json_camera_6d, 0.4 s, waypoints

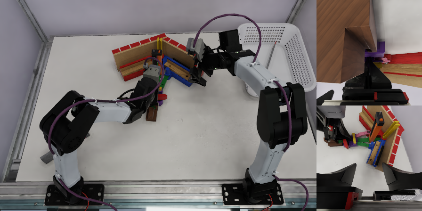R 130 -139 991, -76 -1 65, 26 -92 28, 88. L -18 -54 1057, 27 -46 84, -96 -22 18, 0. Camera 929, -3 -50 -87
{"right": {"position": [0.130, -0.139, 0.991], "rotation": [-0.599, -0.387, -0.701, 0.264, -0.922, 0.283], "gripper": 0.088}, "left": {"position": [-0.018, -0.054, 1.057], "rotation": [-0.104, 0.857, 0.505, -0.957, -0.224, 0.183], "gripper": 0.000}}

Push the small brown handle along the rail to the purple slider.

{"right": {"position": [0.129, -0.139, 0.990], "rotation": [-0.599, -0.386, -0.701, 0.264, -0.922, 0.282], "gripper": 0.088}, "left": {"position": [-0.017, -0.056, 1.070], "rotation": [-0.104, 0.874, 0.475, -0.960, -0.212, 0.180], "gripper": 0.000}}
